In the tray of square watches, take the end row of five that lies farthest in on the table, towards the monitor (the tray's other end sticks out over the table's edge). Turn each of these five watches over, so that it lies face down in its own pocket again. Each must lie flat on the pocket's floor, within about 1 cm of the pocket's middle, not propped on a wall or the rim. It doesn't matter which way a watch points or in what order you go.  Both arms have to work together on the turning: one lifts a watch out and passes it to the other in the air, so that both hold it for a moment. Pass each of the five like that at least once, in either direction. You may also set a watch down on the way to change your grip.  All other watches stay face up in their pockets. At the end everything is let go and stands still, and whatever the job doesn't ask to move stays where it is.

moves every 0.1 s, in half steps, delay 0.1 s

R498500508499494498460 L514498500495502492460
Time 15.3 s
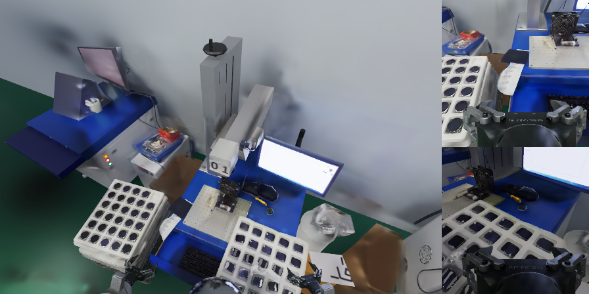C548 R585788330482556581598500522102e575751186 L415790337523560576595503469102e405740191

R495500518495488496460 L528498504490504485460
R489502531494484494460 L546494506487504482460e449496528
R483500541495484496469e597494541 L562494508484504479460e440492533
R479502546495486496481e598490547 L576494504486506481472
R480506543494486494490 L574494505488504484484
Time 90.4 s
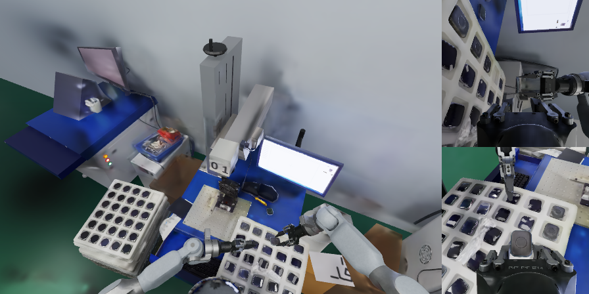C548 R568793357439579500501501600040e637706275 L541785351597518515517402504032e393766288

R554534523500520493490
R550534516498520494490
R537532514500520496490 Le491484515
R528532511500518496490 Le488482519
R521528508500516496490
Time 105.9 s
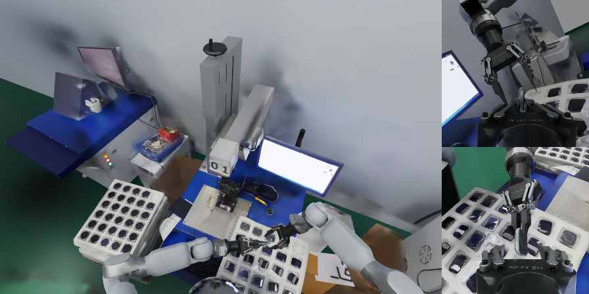C548 R552788352436576490484500599061e635710281 L552787352597518516501564424011e394752310

L497500502607520516490
L497502502602518516490e498494504
L497504502596516517490e497498499
L496504505553508509490
Re501490502 L496502505513500501490
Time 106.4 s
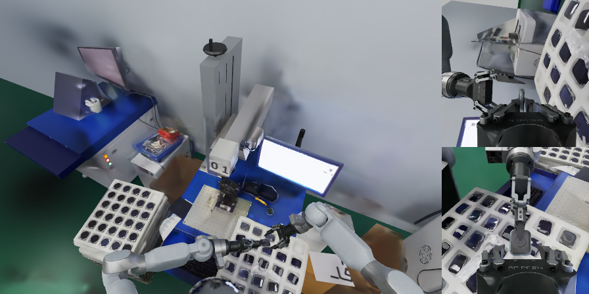C548 R552788352436576490484500599061e635710281 L552786352597517515483599496011e394749312

Re501490502 L495504508
L495506508
L495506508
L494506506
L496504505
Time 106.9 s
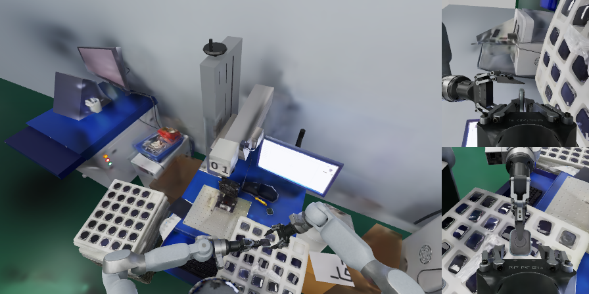C548 R552788353436576490484500599061e635709281 L552787352597517516483599497011e394749312

L498502504
hold
hold
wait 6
R500500500500500500493
R499498503500500500493
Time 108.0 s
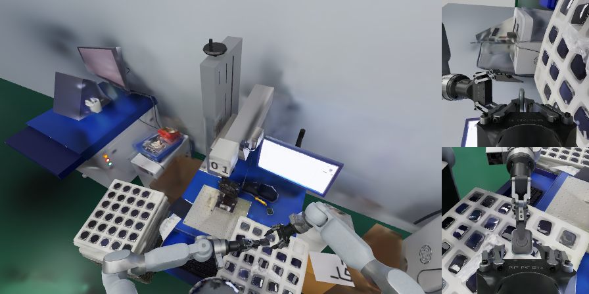C548 R552788353436576490484500599060e635709281 L552787352597517516483598496011e394749312

R499498503500500500460
R500500500499500498460
R502500499499500498460
R502500499500500500462
R502500499500500500462
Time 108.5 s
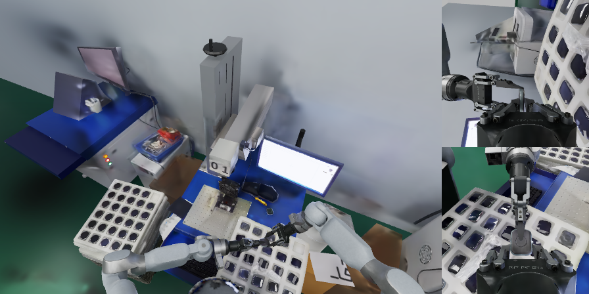C548 R552788353436576490484500599040e635709282 L551787353597517516483598497011e394749312

R502500499500500500462
L499500498500500500523
L499500498500500500523
R512502500 L482498497500500500519
R519504500500502500490 L467494492500500500506
R540510503501510497490 L446490489
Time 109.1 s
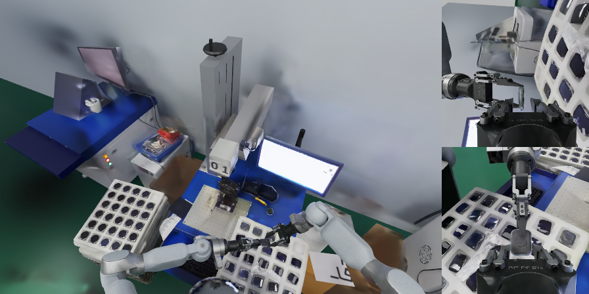C548 R554788353436576490484500599040e635708280 L548787353597518518483598497032e391748311

R556512503500516496490 L438486480
R542510502500512496490 L457490484
R545512505500510496490 L461490482
R557516504501512497490 L448486481
R571520505500516496490 L435490484
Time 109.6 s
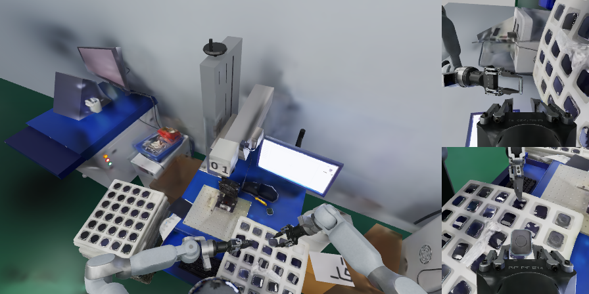C548 R566791354438578497494500600040e637707274 L534784351597518518483598497032e381741304

R572522502498518497490 L448488481e462480462
R570522503500518496490 L453488482e468482464
R570524503500518496490 L457490484
R566526503500518496490 L466492488
R568532502500518496490 L475494487
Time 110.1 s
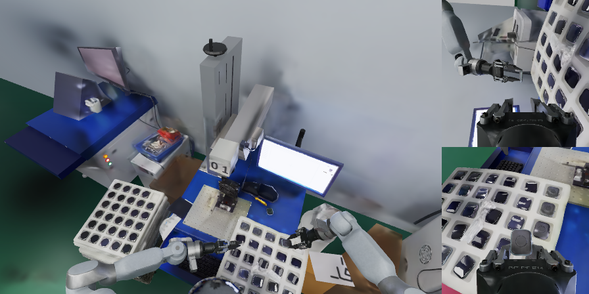C548 R584796354441581505509500600040e638706267 L521782349597518518483598497032e372735297

R565532502500516496490 L478494488
R555532501500518496490 L489496490
R543530501500518496490 L497498492
R534528498498514497490 L502500492
R522518501498510497490 L502500492
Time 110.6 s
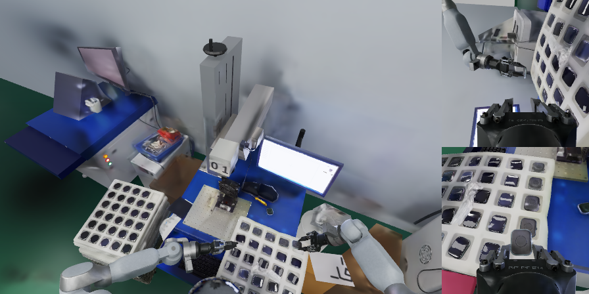C548 R596803355446583513523500597040e639706263 L518781348597517518483598497032e370733295

R515516502501510497490 L503500493
R513518501501510497490 L501500494
R508520495499510498490 L501500494
R503514498499508498490
R503510498499506498490
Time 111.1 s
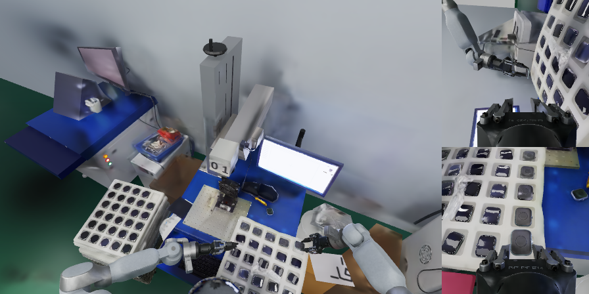C548 R600807355449584517531499595040e639706261 L519781347597517517483598497032e370733295

R500510500499506498490
R500512500499508498490
R499514498501508497490
R501512497501508497490
R498508497
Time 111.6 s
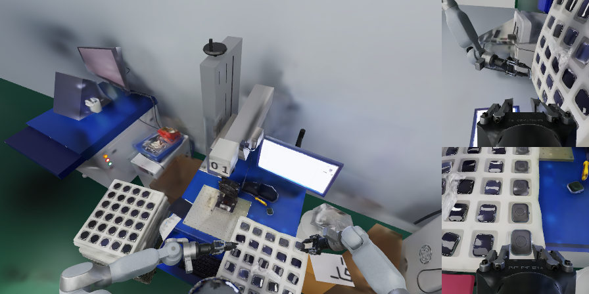C548 R601810355452585521537498593040e639706260 L519781347597517517483598497032e370733295

R497502499
hold
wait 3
R497512499
R497522499
R498526497
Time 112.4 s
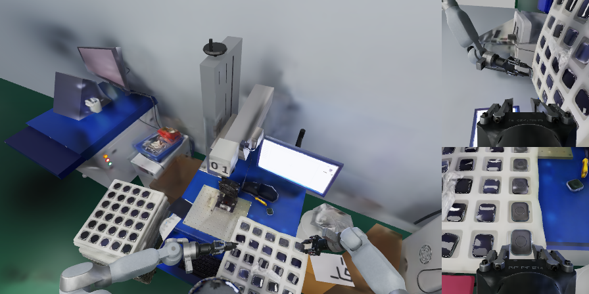C548 R600812355452585521538498593040e639706260 L519781347597517517483598497032e370733295

R502526499
R501520502
R503514501
R503506501
R503504501
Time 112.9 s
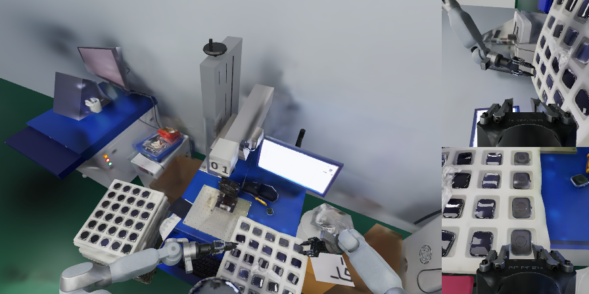C548 R600816355452585521538499593040e639707262 L519781347597517517483598497032e370733295

R501502502500498500514
R500502500500498500506
R502500499
hold
R502492499
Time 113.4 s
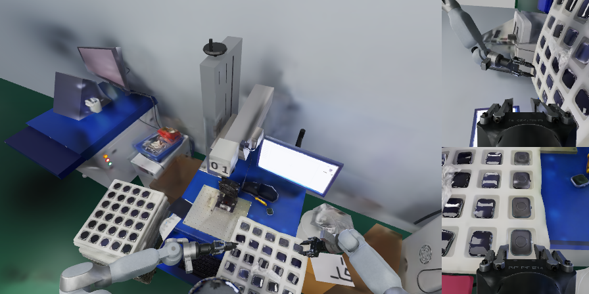C548 R600816355452585521537499593045e639707262 L519781347597517517483598497032e370733295

R502484499
R502472499
R501464502
R507450500501500502515
R513440499501500502515
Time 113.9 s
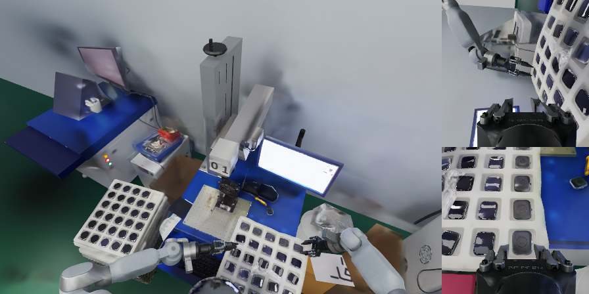C548 R601809354452585519537500593049e639705258 L519781347597517517483598497032e370733295

R524426497503502501511
R529420494
R526430496
R518442498
R507460500
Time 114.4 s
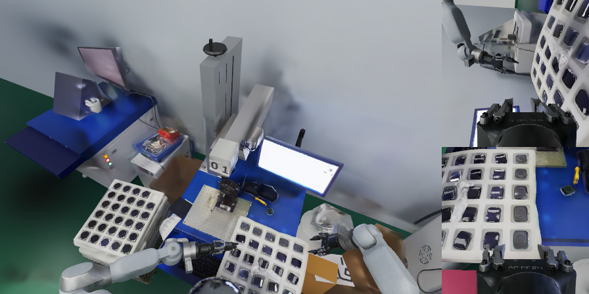C548 R606793351452585520538500593059e640703252 L519781347597517517483598497032e370733295

R505470504
R499484503
R499490503
R498496501
R499496503
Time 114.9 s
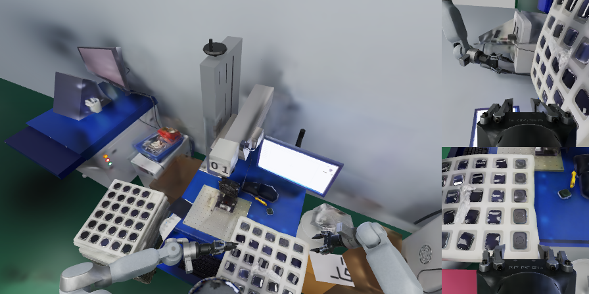C548 R607790352452585521538499593059e640702250 L519781347597517517483598497032e370733295

hold
hold
hold
hold
hold
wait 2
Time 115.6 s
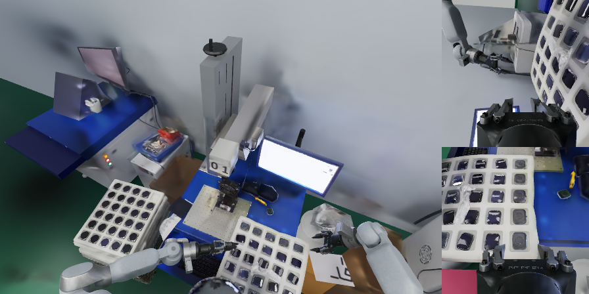C548 R607790352452585521538499593059e640702250 L519781347597517517483598497032e370733295

hold
hold
hold
hold
hold
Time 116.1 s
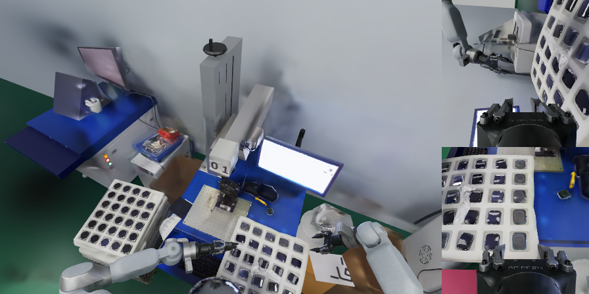C548 R607790352452585521538499593059e640702250 L519781347597517517483598497032e370733295

hold
hold
hold
hold
hold
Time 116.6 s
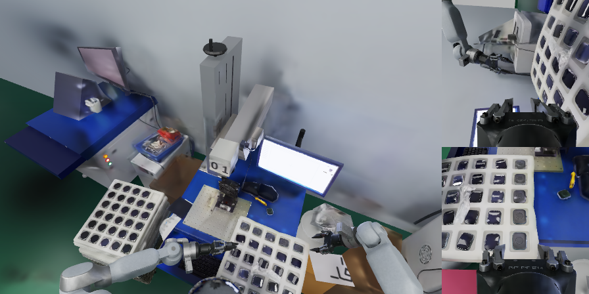C548 R607789352452585521538499593059e640702250 L519781347597517517483598497032e370733295

done
